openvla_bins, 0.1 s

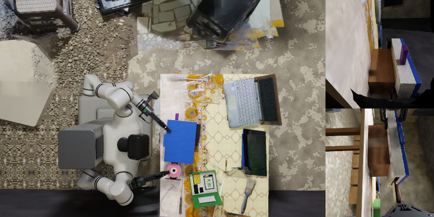R 30 351 1931, 95 -31 -2, -1 3 -100, 1. L 33 120 1921, 73 68 1, -1 3 -100, 35. Camera 1998, -1 3 -100

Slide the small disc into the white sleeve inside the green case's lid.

128 128 124 128 128 128 0 128 128 128 128 128 128 88
